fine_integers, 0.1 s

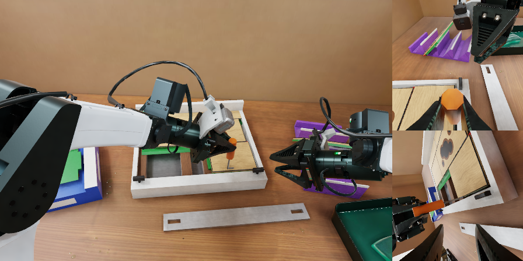R 371 -181 126, 40 76 -51, -24 -45 -86, 38. L 401 -68 146, 14 -91 -40, -99 -13 -3, 18. Camera -19 8 590, 72 0 -69, 3 -100 3
37125,-18074,12568,-20583,5134,-2906,3766,40101,-6792,14606,16154,-14398,10926,1774

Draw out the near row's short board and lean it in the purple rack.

37185,-17498,12476,-20549,4927,-2801,3828,40096,-6794,14611,16153,-14398,10927,192
